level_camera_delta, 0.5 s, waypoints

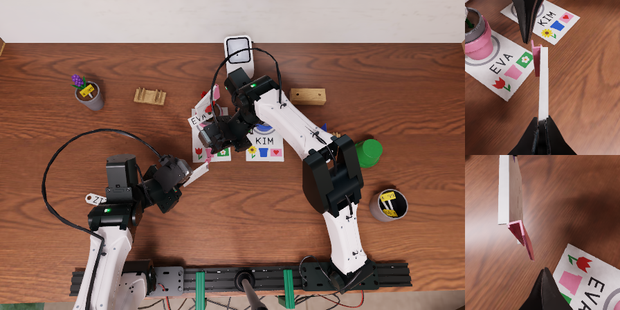R -24 807 291, -57 73 -37, -55 -1 84, 0. L -101 786 208, 61 65 46, 60 1 -80, 6. Camera 926, 3 94 33, 100 -3 0

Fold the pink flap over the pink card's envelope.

R491498494499501500500 L500500500500500500494
